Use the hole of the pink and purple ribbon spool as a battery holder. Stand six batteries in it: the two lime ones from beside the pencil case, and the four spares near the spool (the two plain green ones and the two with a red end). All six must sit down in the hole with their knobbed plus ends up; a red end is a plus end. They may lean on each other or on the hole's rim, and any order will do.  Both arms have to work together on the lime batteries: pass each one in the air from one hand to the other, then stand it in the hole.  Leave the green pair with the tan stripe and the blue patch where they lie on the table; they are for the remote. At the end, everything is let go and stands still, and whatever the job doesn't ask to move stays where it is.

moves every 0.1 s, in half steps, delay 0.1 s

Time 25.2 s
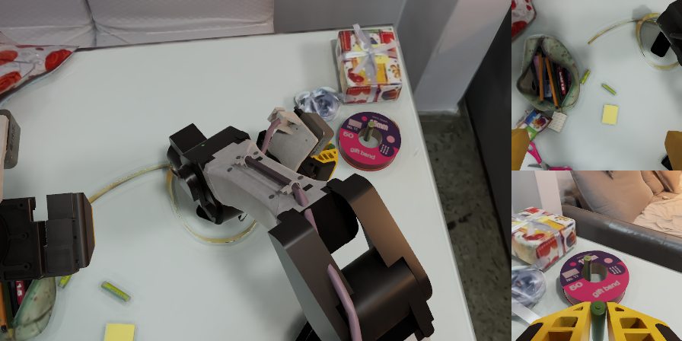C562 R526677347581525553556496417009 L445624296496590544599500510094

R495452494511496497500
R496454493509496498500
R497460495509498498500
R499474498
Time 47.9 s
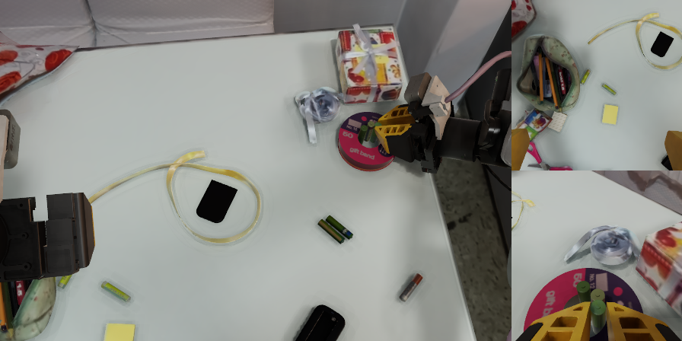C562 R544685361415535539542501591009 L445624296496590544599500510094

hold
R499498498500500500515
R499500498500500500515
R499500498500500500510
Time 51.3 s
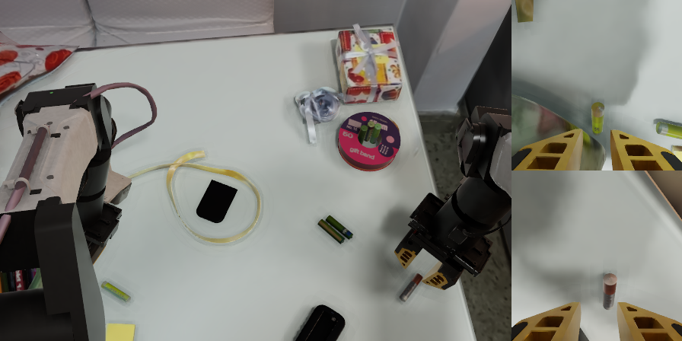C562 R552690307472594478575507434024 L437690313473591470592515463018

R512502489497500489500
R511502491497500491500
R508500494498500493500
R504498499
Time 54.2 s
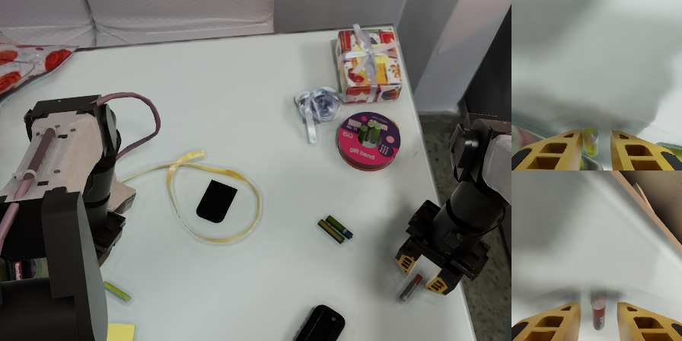C562 R554695306477594474575500434024 L437696312473590466591513461018

R499504498 L493498504
L493498504
L493498504
L496498505
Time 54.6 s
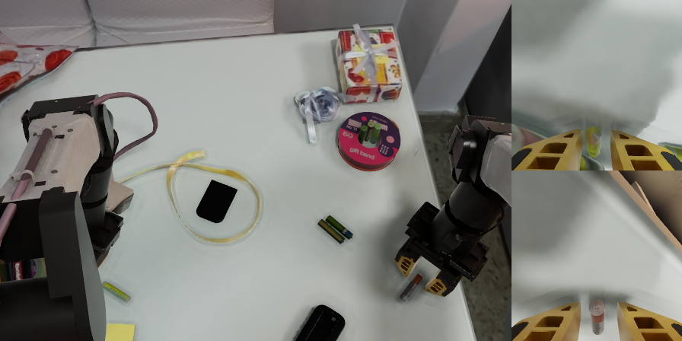C562 R554695306477594473575500434024 L436696312474590466592513462018

L501498504
L503498505
L503498505
L503498505
hold
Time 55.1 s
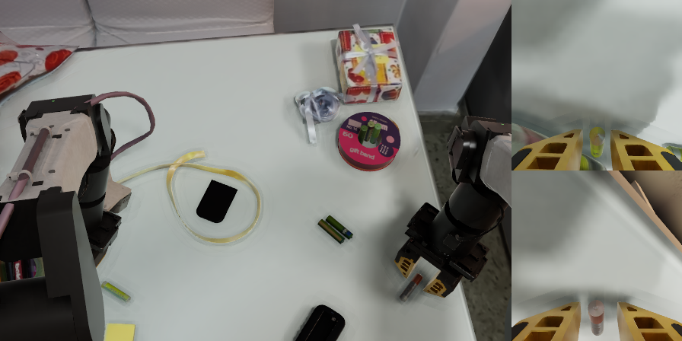C562 R554696305477594473575500434024 L436696312474590466592513463018

hold
hold
R500500500500498500483 L502498501502500501489
R500500500500498500483 L502498501502500501489
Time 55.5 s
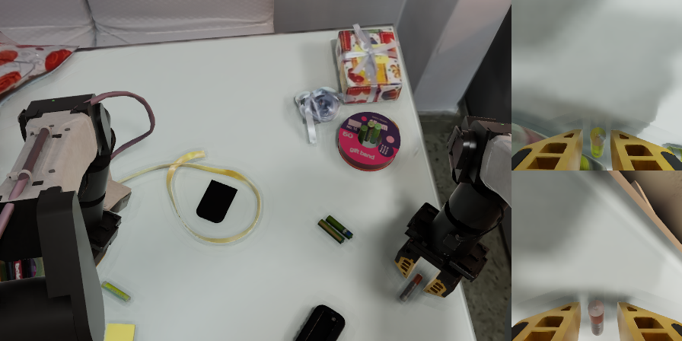C562 R554696305477594473575500434019 L436696312474590466592513463014

R500500500500500500493
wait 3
R499476504509498498500 L514490510
R498454506515496498500 L527484523500502500500
R496442528544486499500 L542484542507502498500
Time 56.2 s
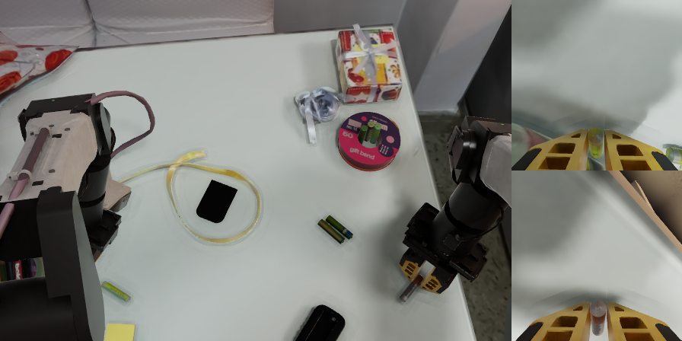C562 R554695305477594473576500435009 L436695313473591467592513463009

R492432554573474499500 L554492550509502497500
R489430565589464497500 L548508535504500495500
R483434562587456495500 L537520522500498494500
R479442554586454491500 L523520507497498495500
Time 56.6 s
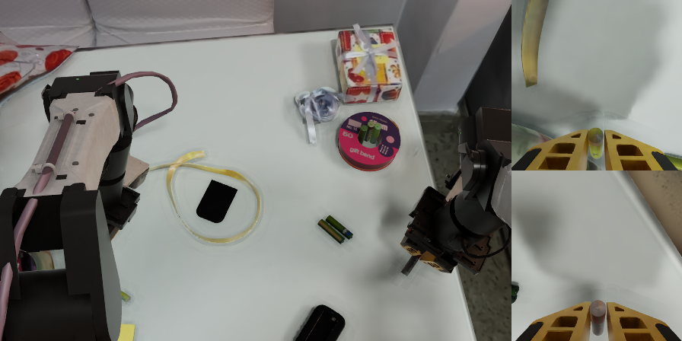C562 R553688315481598509583521448009 L442693321472592473591516462009

R480446552585452488500 L515512500
R479444550585452482500 L512506502
R478444552584454477500 L510504501
R477446549583456473500 L510504501
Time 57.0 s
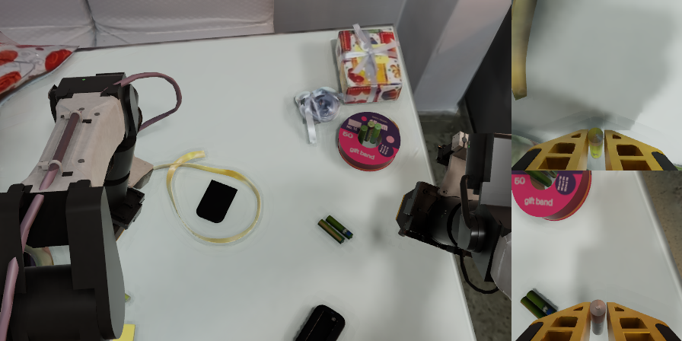C562 R551682327482583553593532483009 L443694321473592472591515462009

R478448546583458469500 L510504501
R478454539575462466500 L510504501
R479460535569468466500 L506504500
R480478525548476473500 L504502499
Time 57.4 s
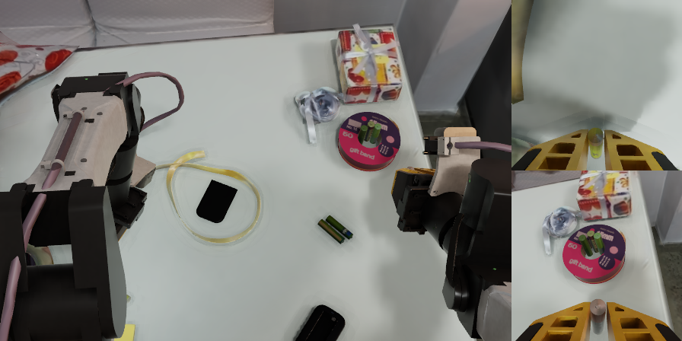C562 R549672337480549585598516514009 L444695322474592472591515462009

R484498512529482480500
R489500503514488488500
R491496502509492492500
R494494500503494497500
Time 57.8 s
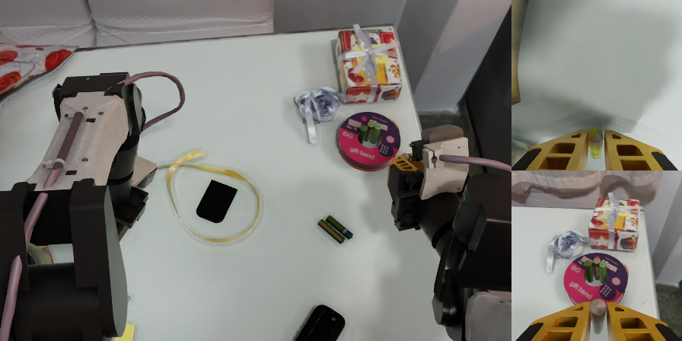C562 R548672340477536590597502524009 L444695321474592472592514462009

R494492500
R494492500
R496492501
R496492501
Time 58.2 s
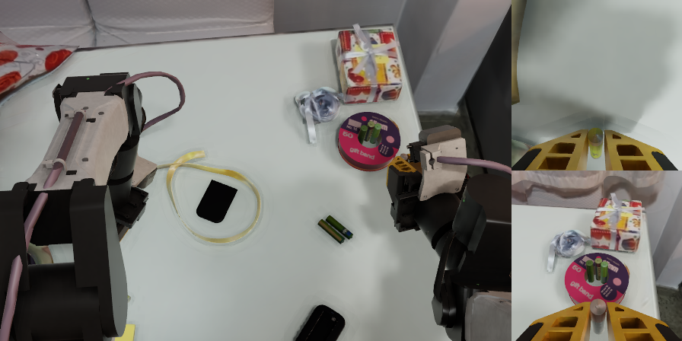C562 R547672340476536590597501525009 L444695321474592472592514462009

R498492501
R499492502
R499490502
R499490502
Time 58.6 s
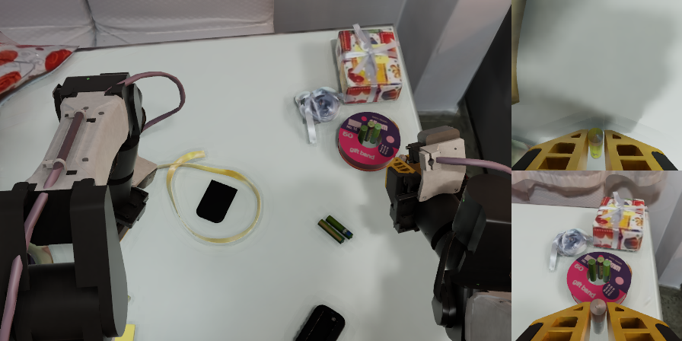C562 R547672340475536590597501526009 L444695321474592472592514462009

R501490502
R501490502
R501490502 L500500500500500500514
R501490502 L500500500500500500514
R501492502 L500500500500500500509
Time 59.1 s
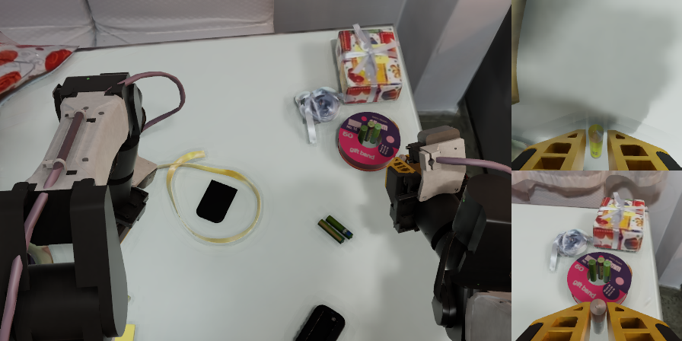C562 R547672340475536590597501526009 L444695321474592472592514462018

R501494502
R501496502
R501496502
R491496529504506499500 L497482497504498499500
R484494554506510500500 L495466496507498498500
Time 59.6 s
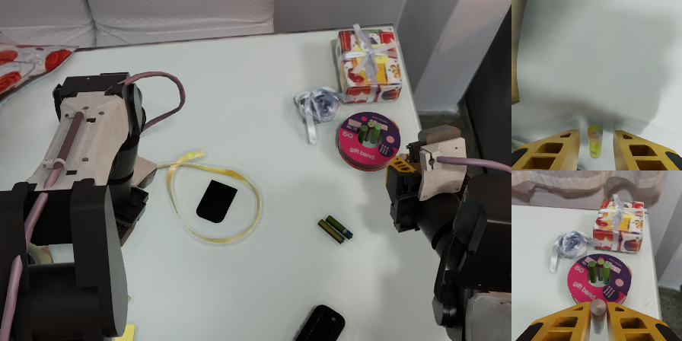C562 R547671340475535590596501526009 L444695321474592472592514462022

R478500585507518498500 L487460479518502482500
R485516600504526499500 L481456467531506467500
R496534576500526500500 L480464463529508465500
R509546547496522501500 L483482468522508469500
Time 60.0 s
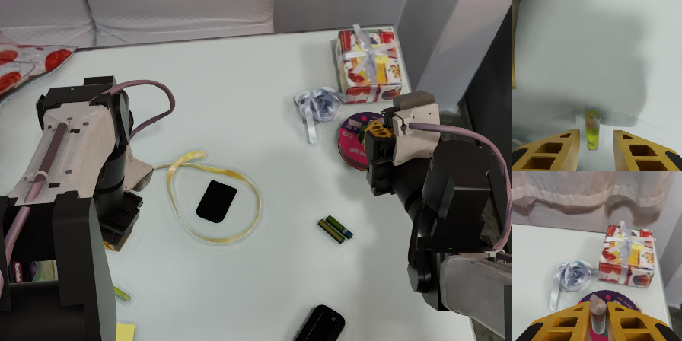C562 R540668353477529593597497525009 L443692319482596480592509463022

R517544520491518502500 L497500476510508480500
R515532511494514500500 L504502480502508486500
R510520507496510501500 L502492488504504493500
R509520505496508501500 L496490493506502495500
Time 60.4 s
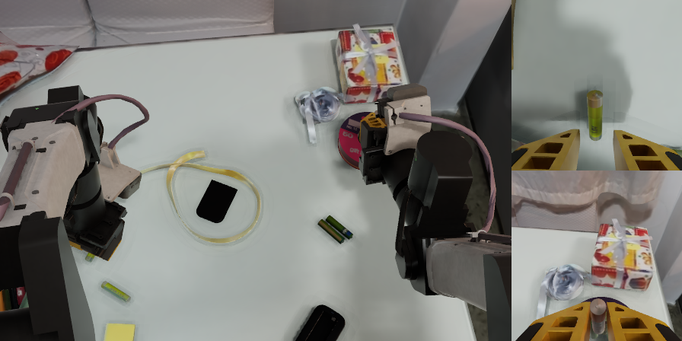C562 R541671357482530594598497520009 L443693316491598485592502461022

R507522504496508501500 L494490492
R507522504496508501500 L494488492
R507518504496506501500 L493488494
R506510502 L497490497
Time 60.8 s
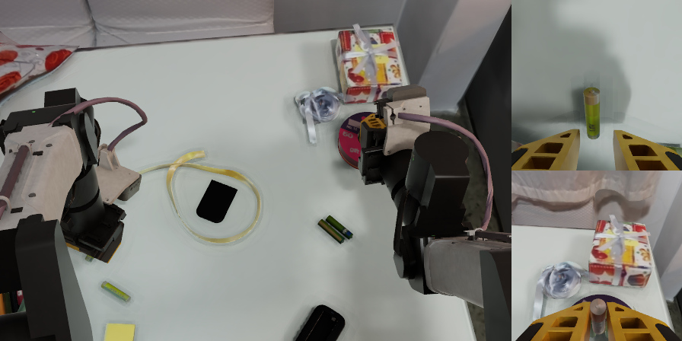C562 R541672357484531594598498518009 L442692316492599486592501460022

L498496499
hold
hold
hold
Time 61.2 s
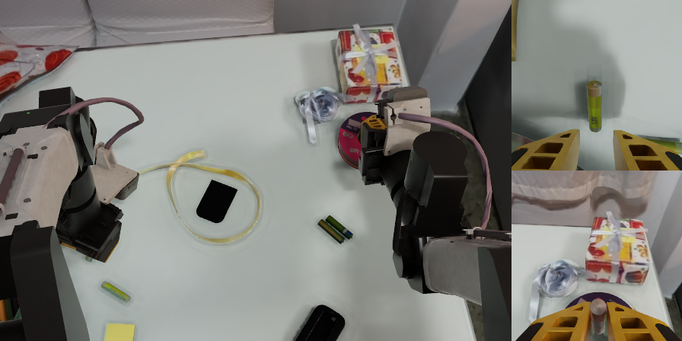C562 R542673357485532594599498516009 L442691316493599487592502460022

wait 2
R504510501 L498512499498498499500
R508518500498502499500 L498522499496496499500
R506530500494502500500 L498530499494496498500
R504534499494500500500 L500538500492496500500
R504534499494500500500 L501538496492498500500
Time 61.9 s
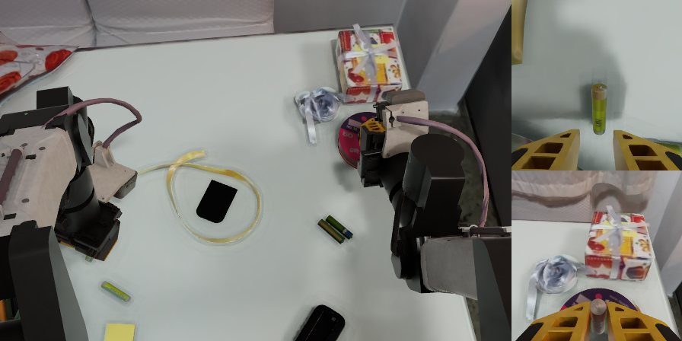C562 R542676358485533593599498516009 L442692316493599489592502461022

R504536499 L501534496492498500500
R496532499 L502526494492498500500
R492528500 L502524494492498500500
R492520498 L502524494492498500500
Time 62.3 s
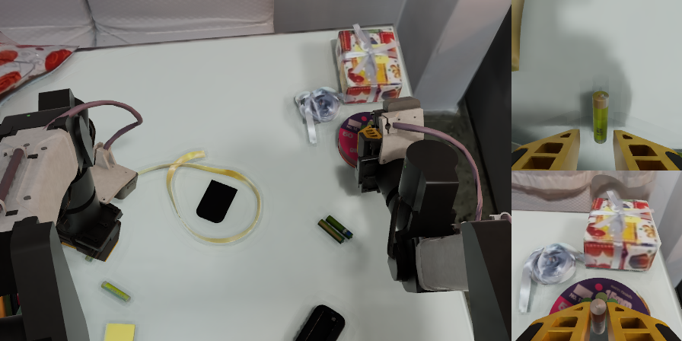C562 R542681358486534593599498516009 L441693317493599488592502461022

R492516498 L502524494492498500500
R488512498 L501518496494498500500
R486512498 L501508498
R484512499
